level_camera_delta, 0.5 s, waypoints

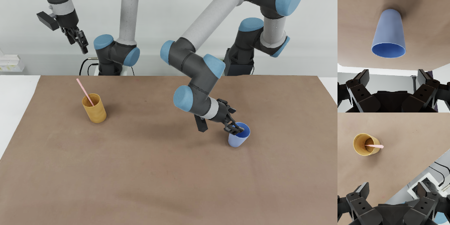R -359 561 728, 1 100 0, -73 1 68, 85. L 278 705 471, 79 60 10, -15 3 99, 85. Camera 870, 1 81 58, 100 -1 0

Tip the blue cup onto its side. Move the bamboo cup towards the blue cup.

R500500500 L475531485505509490500
